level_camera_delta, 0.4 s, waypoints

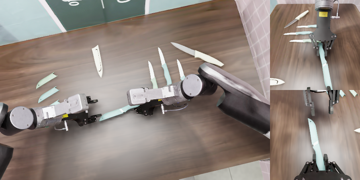R -2 899 94, -69 71 -12, -17 0 98, 18. L -129 874 79, 67 72 19, 27 0 -96, 40. Camera 951, 0 99 16, 100 0 0

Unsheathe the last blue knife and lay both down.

R493496516501503501482 L521500505500501499501
